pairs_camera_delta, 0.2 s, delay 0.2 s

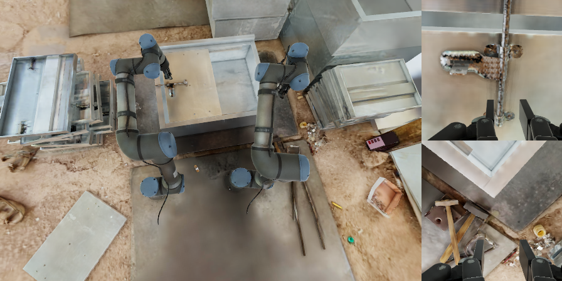R 422 -267 1068, 15 38 91, 63 -75 21, 35. L -256 -406 1167, 14 20 97, -23 -95 23, 26. Camera 1374, 5 -31 -95

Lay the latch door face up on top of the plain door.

R: position x=+111 y=+24 z=-16 rotation rx=-0.9 ry=+2.4 rz=+8.5 grip=-1 | L: position x=+21 y=-2 z=+25 rotation rx=-0.7 ry=+1.1 rz=+2.9 grip=+1
